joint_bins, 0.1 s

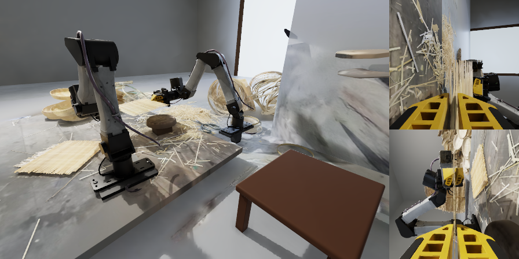R joints 23 116 55 51 -69 81, 346 5 228, -3 100 -5, 1 -5 -100, 2. L joints 7 92 33 34 62 -62, 361 204 219, 53 -82 -21, 2 -23 97, 7. Camera -520 437 458, 70 -59 -40, -65 -76 0

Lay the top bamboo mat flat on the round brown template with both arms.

127 124 120 129 130 126 0 125 129 126 131 128 127 0
